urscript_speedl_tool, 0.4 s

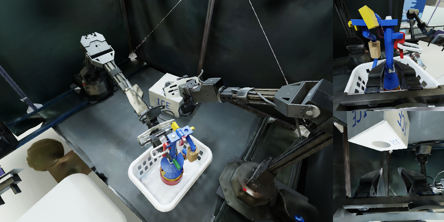R 26 441 594, -34 44 83, -91 7 -40, 46. L 20 487 256, 53 6 -85, -85 -1 -53, 18. Camera 654, 0 73 68, 100 0 0

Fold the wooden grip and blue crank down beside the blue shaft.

speedl(in_tool([0.000, 0.000, 0.000, 0.00, 0.00, 0.00]), a=5) # right
rq_move(59) # right
speedl(in_tool([0.000, 0.000, 0.000, 0.00, 0.00, 0.00]), a=5) # left
rq_move(255) # left
